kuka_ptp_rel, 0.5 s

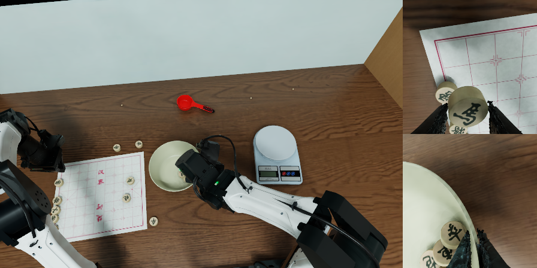R joints 46 92 50 -12 24 50, 322 -28 100, 66 8 -74, -14 -96 -24, 7. L joints 27 126 105 -71 2 34, 370 440 77, -3 -3 -100, -10 -99 4, 26. Camera 23 -15 813, 50 -3 -87, -10 -99 -2

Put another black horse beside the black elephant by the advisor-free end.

R: GRIP(0.0)
L: PTP_REL {A1 0.61, A2 1.89, A3 -0.54, A4 2.29, A5 -0.26, A6 0.06}
L: GRIP(23.7)
